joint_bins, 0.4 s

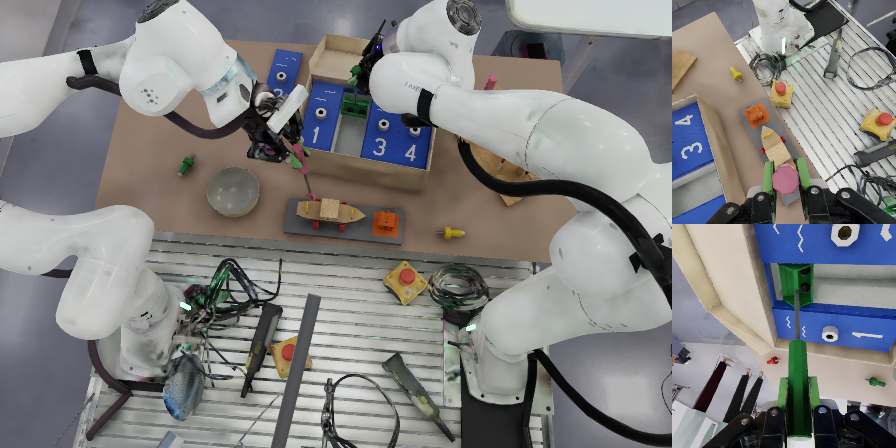R joints 31 -12 4 -132 27 149 112, 467 -29 244, 27 47 -84, -96 12 -25, 19. L joints -99 -64 44 -145 14 121 49, 221 68 315, -23 -59 -77, -90 42 -6, 19. Camera -248 -25 1162, 37 1 -93, 8 -100 1

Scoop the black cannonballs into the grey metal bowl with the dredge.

124 119 129 145 117 103 141 1 128 128 128 128 128 128 128 1
